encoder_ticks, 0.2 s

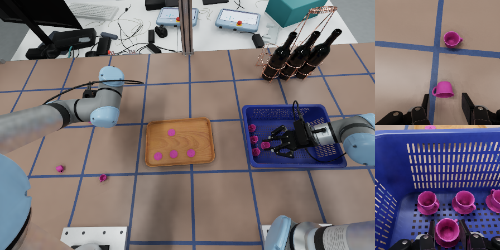R joints 51 -74 131 -116 -53 -139, 416 -332 22, 2 73 -68, 100 -3 0, 35. L joints -88 -119 -107 -45 119 -95, 573 391 34, -4 47 -88, 99 10 1, 46. Camera 225 -13 697, 41 3 -91, -2 -100 -5
2629,1208,3538,733,1440,466,35,1049,699,830,1540,3404,969,46

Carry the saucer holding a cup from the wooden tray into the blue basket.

2629,1209,3538,732,1440,466,25,1057,684,821,1568,3404,981,46
